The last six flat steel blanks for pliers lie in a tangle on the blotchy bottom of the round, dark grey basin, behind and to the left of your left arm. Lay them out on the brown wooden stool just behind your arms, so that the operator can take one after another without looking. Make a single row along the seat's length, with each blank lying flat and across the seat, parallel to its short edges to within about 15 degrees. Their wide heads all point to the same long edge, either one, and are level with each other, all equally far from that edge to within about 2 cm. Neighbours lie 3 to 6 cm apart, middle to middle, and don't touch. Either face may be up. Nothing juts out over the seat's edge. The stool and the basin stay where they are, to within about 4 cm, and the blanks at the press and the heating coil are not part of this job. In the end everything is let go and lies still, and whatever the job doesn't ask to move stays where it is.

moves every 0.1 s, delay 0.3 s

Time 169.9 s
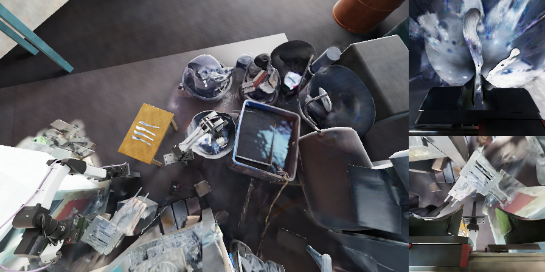C574 R349723195509587451402497478087 L529868351503599484412495452011

L504500502
L504500502
L503500502
L502501501
hold
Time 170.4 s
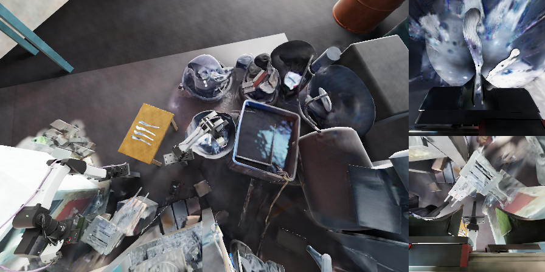C574 R349723195509587451402497478087 L530868351503599484412495452011

hold
L501494501
L500488500
L500473500
L498460498
L493446493
L488439488498500503490
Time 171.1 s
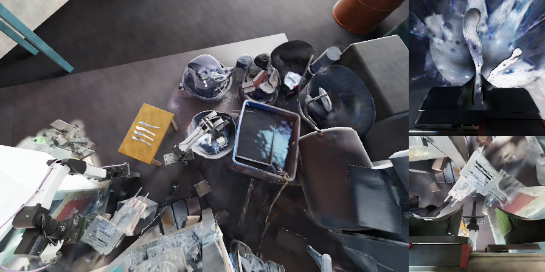C574 R349723195509587451402497478087 L531866351505599485412497452011

L483436483497500505490
L481436481496500506490
L480438480495499506490
L478439478495499507490
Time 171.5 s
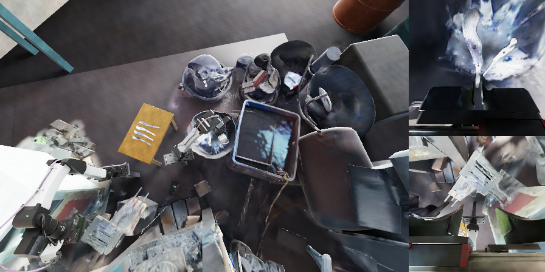C574 R349723195509587451402497478087 L534848354509599488412503452011

L478440478494499508490
L478440478494499508490
L481461481494499508490
L487479485495499506490
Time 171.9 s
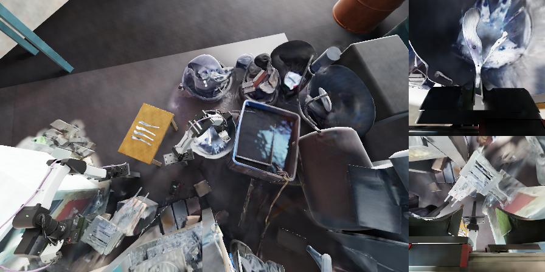C574 R349723195509587451402497478087 L534825353511599490412505452011

L490496487496499506490
L491502488496499506490
L494502491497499504490
L495502492498499504490
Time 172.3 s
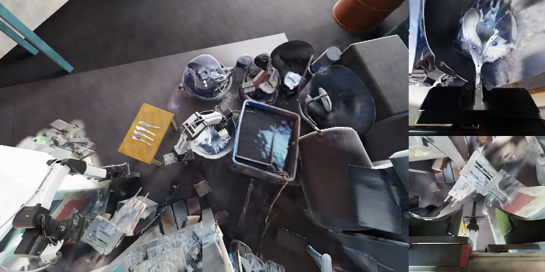C574 R349723195509587451402497478087 L531812351509599488412502452011

L497502494498499503490
L497502496
L498502498
hold
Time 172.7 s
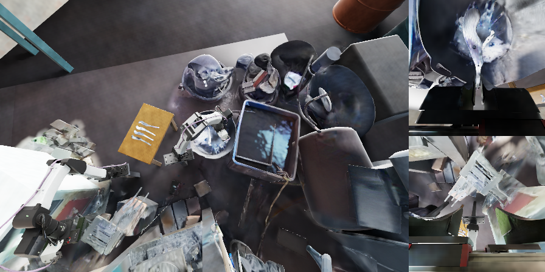C574 R349723195509587451402497478087 L529812349506599486412498452011

hold
hold
hold
hold
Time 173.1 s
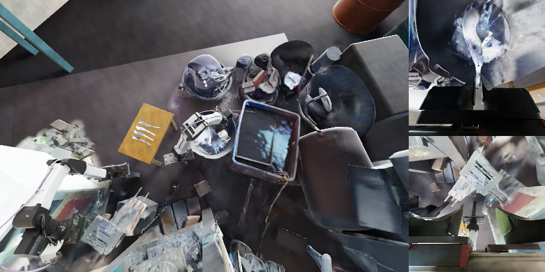C574 R349723195509587451402497478087 L529812348505599485413497451011

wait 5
L497486494500506500490
L495470487500512500490
L491461477500517500490
L490453472501521498490
L486456467502522498490
L479466462501522500490
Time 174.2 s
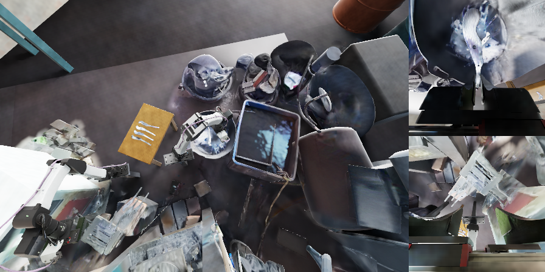C574 R349723195509587451402497478087 L528810345502598483411494455011

L474476457499521502490
L474479458500520502490
L477481465500516502490
L478482466500515501490
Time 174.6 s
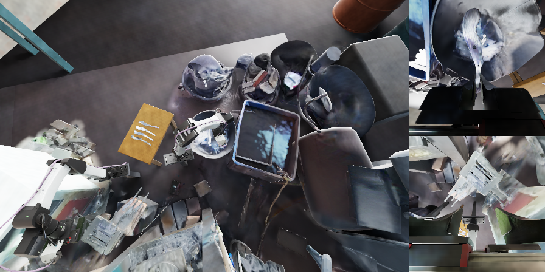C574 R349723195509587451402497478087 L526798335502599484403498474011

L477483465501514501490
L475484460501514501490
L474484458501514501490
L474486460501513501490
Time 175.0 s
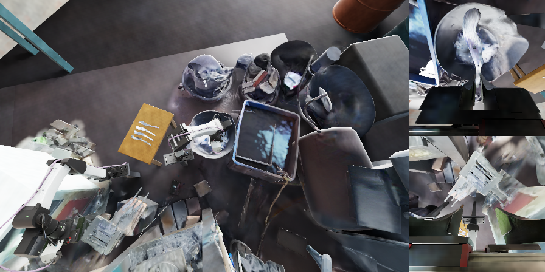C574 R349723195509587451402497478087 L522792324499599483401497490011

L473488461500512502490
L472490461500511502490
L471491461501510502490
L471492461501509502490
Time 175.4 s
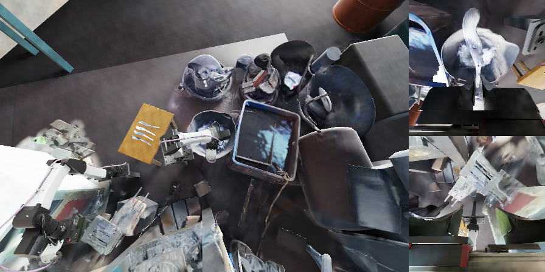C574 R349723195509587451402497478087 L517787309497599484400499507011

L471494462501509502490
L471496463501508502490
L471497464501507502490
L471497465501507502490
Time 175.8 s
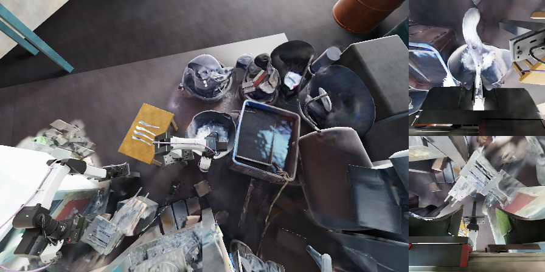C574 R349723195509587451402497478087 L511784295495599485403498523011

L472498466500506501490
L472499467500506501490
L471500468500506501490
L470501468500506501490
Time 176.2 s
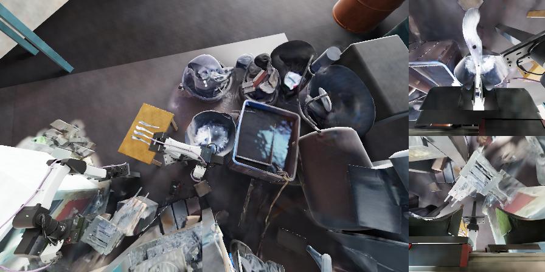C574 R349723195509587451402497478087 L504782279492599487408498539011

L470501469500506501490
L468502471500506500490
L467501473500506499490
L468501474499505499490
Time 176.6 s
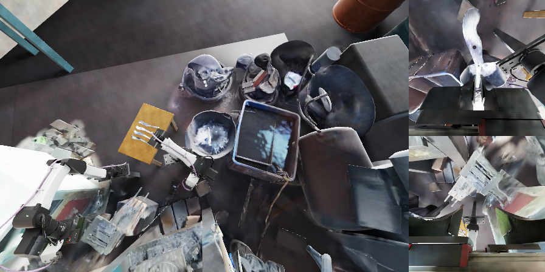C574 R349723195509587451402497478087 L496781268489599488413497550011

L467502478499505498490
L466501479498505498490
L466501479497505497490
L466502482496505497490
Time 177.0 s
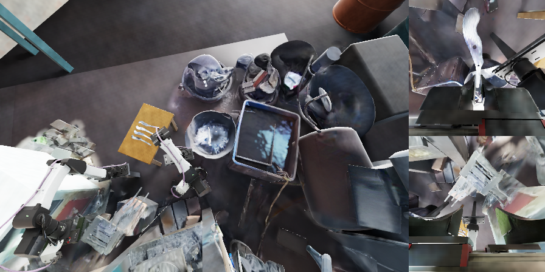C574 R349723195509587451403497478087 L485781257486599492421494561011

L465502484496505497490
L465502486495505497490
L464502489495506497490
L463502492495506497490
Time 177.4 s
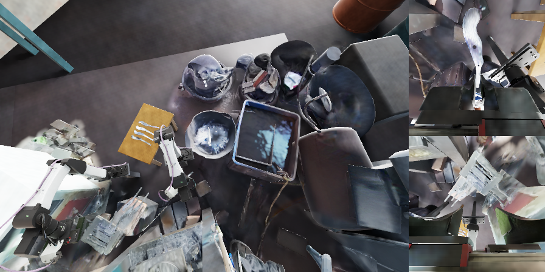C574 R349723195509587451403497478087 L471781251485599496430492571011

L463502494494506497490
L463502498494505498490
L463502501494505498490
L463502502494505499490
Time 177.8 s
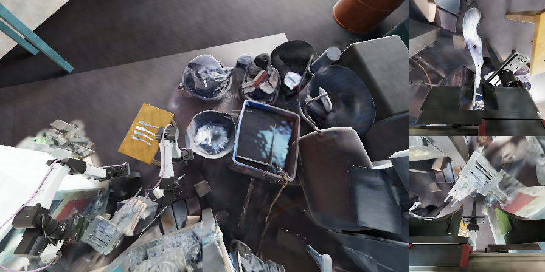C574 R349723195509587451403497478087 L456781249485599499441492580011

L464502506493505499490
L464502509493505500490
L465502511493505500490
L466502515493505501490
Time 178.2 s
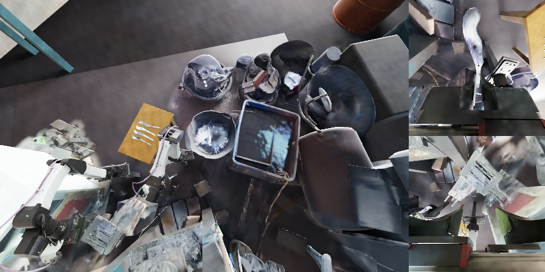C574 R349723195509587451403497478087 L442781252486599501452492587011

L467503517493505502490
L468503518494505502490
L469504520494506503490
L469505522494506503490
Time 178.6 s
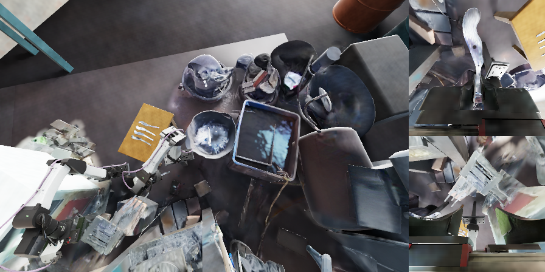C574 R349723195509587451403497478087 L428781261488599502466493594011

L468506522494506503490
L468509523495505503490
L468511523495505503490
L467511522495505504490
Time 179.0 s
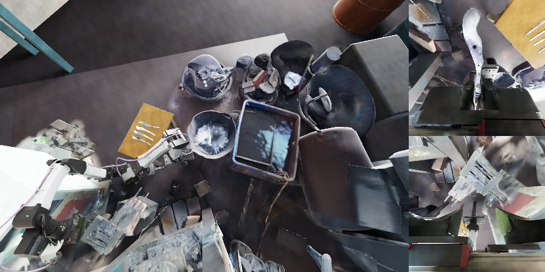C574 R349723195509587451403497478087 L419781270488599503477494597011

L465512522495506505490
L464513522495506506490
L462513523495507507490
L459513523496507509490
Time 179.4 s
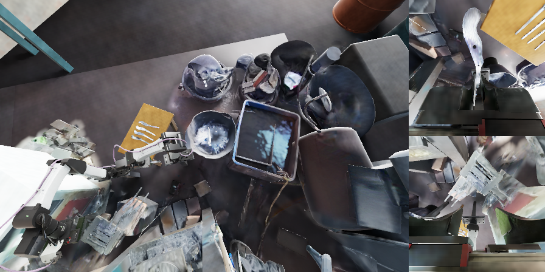C574 R349723195509587451403497478087 L411784281491599505489494599011

L457514523496507510490
L455514523497507510490
L455515524497508510490
L455516525498509510490
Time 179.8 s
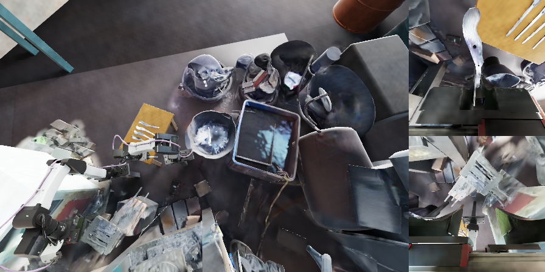C574 R349723195509587451403497478087 L405790292494600505502495600011

L456517525498509510490
L457519525498510510490
L457520525499510510490
L458520524499510510490
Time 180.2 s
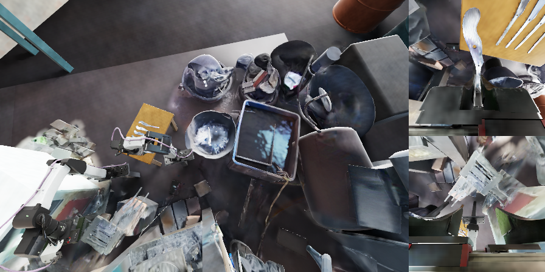C574 R349723195509587451403497478087 L396796302495600506514495599011

L459522523499512510490
L460524523500515510490
L463529521500518510490
L466531517500519510490
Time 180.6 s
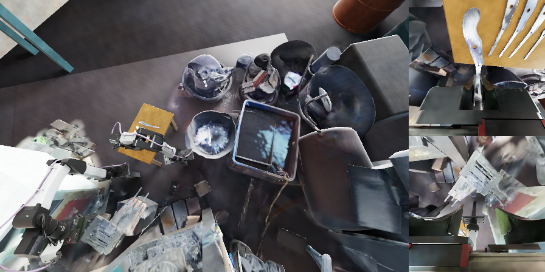C574 R349723195509587451403497478087 L387804312495600506526495596011

L472523511501515510490
L475520507501511510490
L476517505501508510490
L480519504501507508490
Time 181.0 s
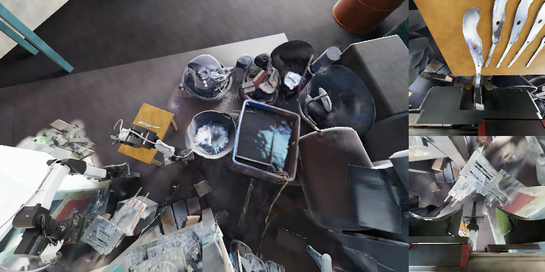C574 R349723195509587451403497478087 L383813317496600507539496592011

L484519503500506507490
L486514502501505507490
L487511502501504507490
L489511501500503506490
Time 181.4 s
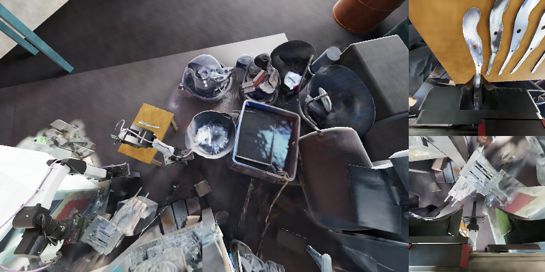C574 R349723195509587451403497478087 L380819319494600507545496589011

L492513500500502505490
L494514499500502504490
L494514499500502504490
L495513499500502504490
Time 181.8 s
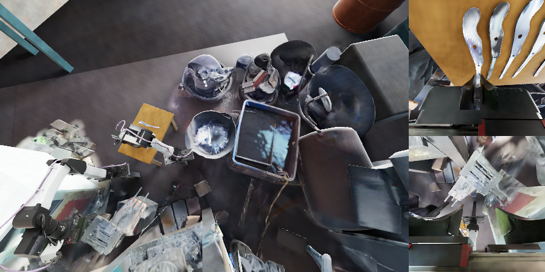C574 R349723195509587451403497478087 L378821319492599508546497589011

L496511499500502504490
L496507498500502504490
L496506498500502504490
L496505498500502504490
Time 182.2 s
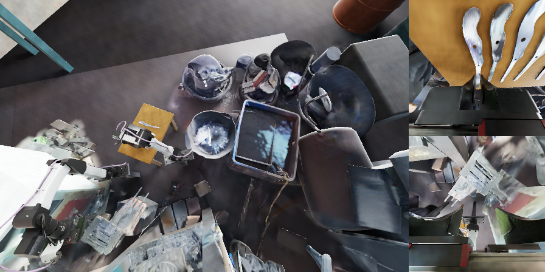C574 R349723195509587451403497478087 L378824320492599508546497588011

L496505498500502504490
L496504499500502504490
L495502499500502503490
L495500499
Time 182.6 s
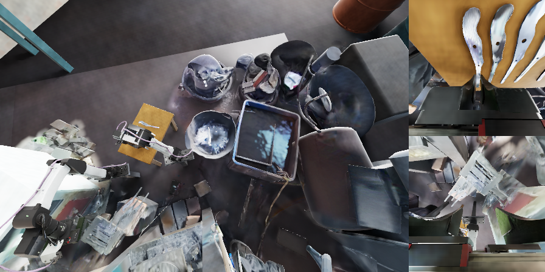C574 R349723195509587451403497478087 L378825320491599508547497588011

L497499499
hold
hold
hold
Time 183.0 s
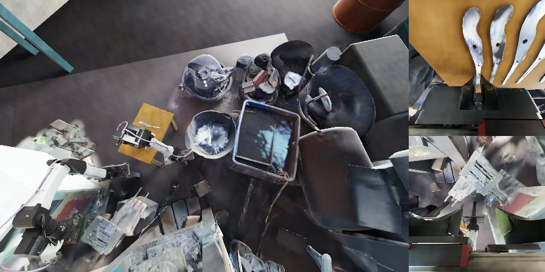C574 R349723195509587451403497478087 L377826320489599509549497587011

hold
L501502498
L501504496499499500490
L502504497499499500514
L502503498499499500512
L501502498499499500510
L501502498
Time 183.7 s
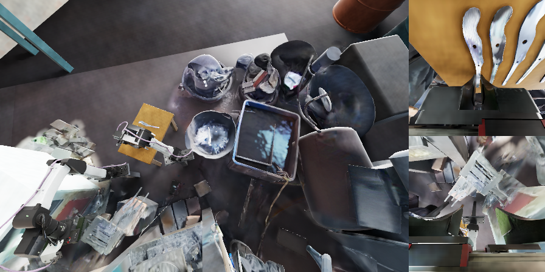C574 R349723195509587451403497478087 L377826320489599509549498587011

L501502498
L502502498
L502495499
L502488499
L502468498500498499500
